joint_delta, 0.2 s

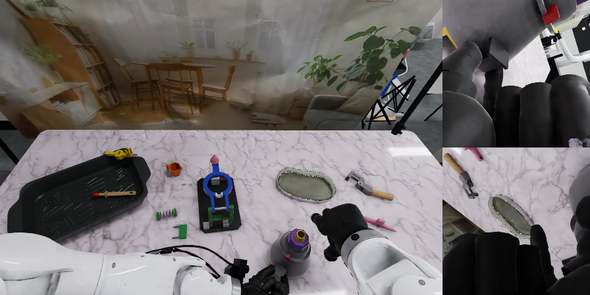R joints -78 -6 32 -139 -62 43 33, 320 -267 153, 0 -2 -100, -99 12 0, 45, tips -27 -120 189, -11 -182 201, -24 -135 99, -2 -129 88, 10 -129 84. L joints 44 -71 20 -83 156 14 8, 276 -164 25, 74 -44 -50, -52 -86 0, 14, tips -6 142 195, 2 159 183, -23 135 90, -9 132 79, 7 126 76. Camera 96 -11 705, 68 0 -73, 0 -100 1

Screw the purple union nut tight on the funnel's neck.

R502498503500500501502503t501500500i500501500r500500500 L500500500500500500500487t500501500i500500500
